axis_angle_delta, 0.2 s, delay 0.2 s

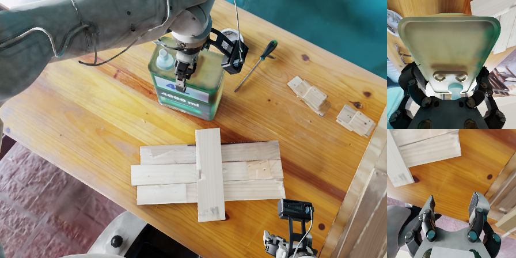R 297 -223 95, 32 14 -94, 39 -92 0, 85. L 528 180 200, -3 0 -100, -98 -19 3, 116. Camera 242 2 878, 22 13 -97, 50 -86 0

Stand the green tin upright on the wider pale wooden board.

right position: 0.0 0.0 0.0; rotation: 0.03 0.62 0.79 0.1; gripper: 8.5
left position: 0.7 -0.2 1.3; rotation: -0.30 -0.95 0.02 1.5; gripper: 7.6
